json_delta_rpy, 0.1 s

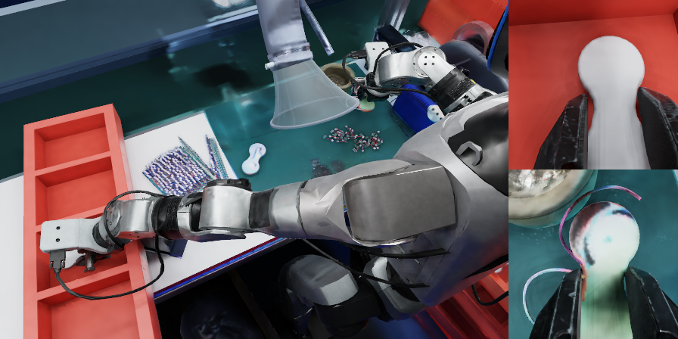R 333 -156 50, 44 -20 -87, -39 -92 1, 22. L 243 522 22, 23 67 -71, 97 -23 10, 24. Camera -83 324 642, 49 -23 -84, -43 -91 0

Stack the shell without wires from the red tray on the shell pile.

{"right": {"position": {"x": -13.1, "y": 2.9, "z": 2.5}, "rotation": {"roll": -0.1, "pitch": -1.0, "yaw": 3.4}, "grip": 0.00}, "left": {"position": {"x": 0.3, "y": 0.1, "z": 0.6}, "rotation": {"roll": 0.1, "pitch": -0.1, "yaw": -0.1}, "grip": 0.00}}
